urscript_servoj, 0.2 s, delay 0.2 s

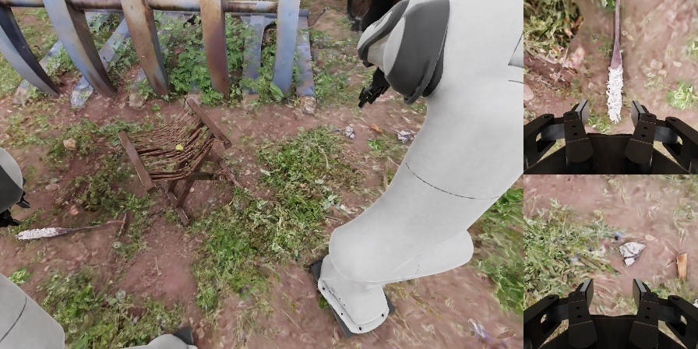R joints -16 15 -25 -115 18 133 -102, 487 -669 250, 15 1 -99, 9 -100 0, 46. L joints -7 29 36 -115 -16 146 100, 556 600 165, 7 18 -98, -95 30 -1, 50. Camera -1 -1 802, 51 -22 -83, -40 -92 0
servoj([-0.2866, 0.2656, -0.4357, -2.0010, 0.3058, 2.3278, -1.7806]) # right
rq_move(117) # right
servoj([-0.1149, 0.4997, 0.6269, -2.0112, -0.2828, 2.5545, 1.7408]) # left
rq_move(106) # left

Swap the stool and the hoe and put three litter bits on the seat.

servoj([-0.3982, 0.4195, -0.4275, -1.8291, 0.3973, 2.2839, -1.9147]) # right
rq_move(102) # right
servoj([-0.1519, 0.4742, 0.6682, -2.0189, -0.2372, 2.5319, 1.6965]) # left
rq_move(105) # left
